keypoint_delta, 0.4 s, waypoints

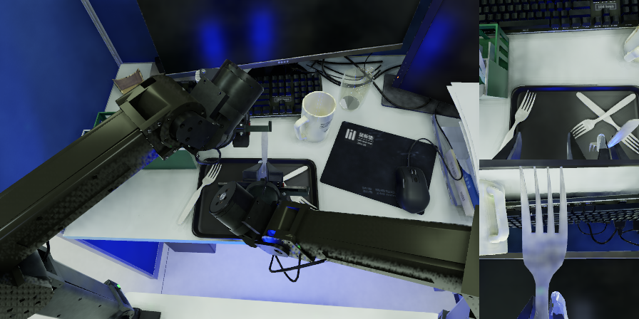R 1 572 309, 7 43 90, -100 -2 9, 8. L -69 470 334, 4 82 58, 100 1 -7, 31. Camera 723, -8 87 49, 100 9 0

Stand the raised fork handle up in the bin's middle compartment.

R460494512492495503509496502 L500500500504500500496500500
